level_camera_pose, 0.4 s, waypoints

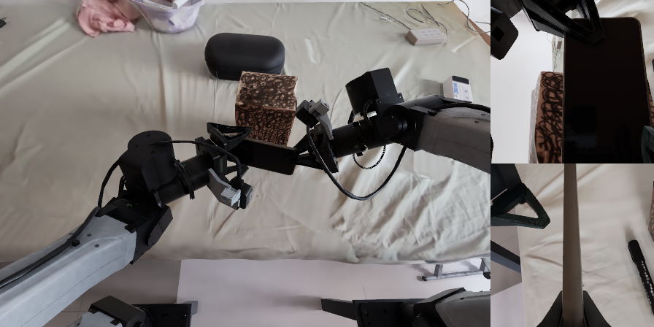R 100 406 246, -83 55 1, 24 35 91, 10. L -3 376 241, 80 22 56, -5 95 -29, 98. Camera 572, 0 87 49, 100 0 0
R525602312417555501524535591010 L499594310580522556495595471098

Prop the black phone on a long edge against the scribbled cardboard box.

R530617313418557502519524595000 L486593302580527553491594466098
